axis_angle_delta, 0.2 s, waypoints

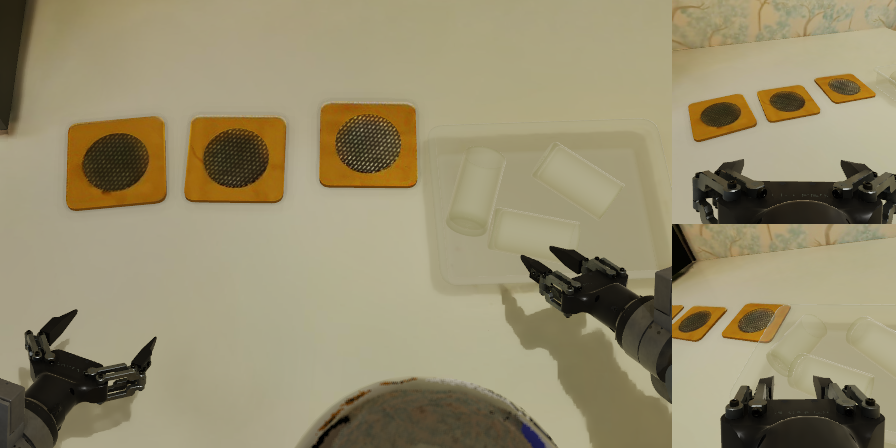R 436 -201 125, 66 47 -59, 42 -88 -22, 43. L 302 315 157, 79 -24 -57, -27 -96 3, 103. Camera 21 34 1128, 40 3 -91, 6 -100 0

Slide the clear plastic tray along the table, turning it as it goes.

right position: 4.7 4.4 -0.6; rotation: -0.75 0.59 -0.31 6.4; gripper: 4.2
